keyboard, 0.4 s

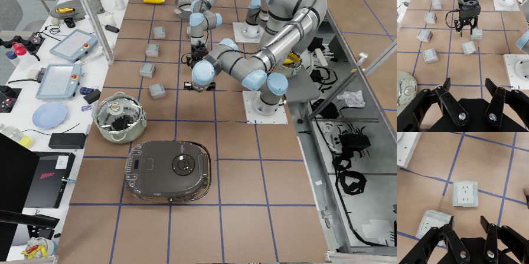R 45 958 995, 7 97 -24, -96 0 -29, 72. L 40 777 672, 0 87 50, 100 0 1, 88. Camera 1033, 4 87 48, 100 -5 0

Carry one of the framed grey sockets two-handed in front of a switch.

R> f1 w1
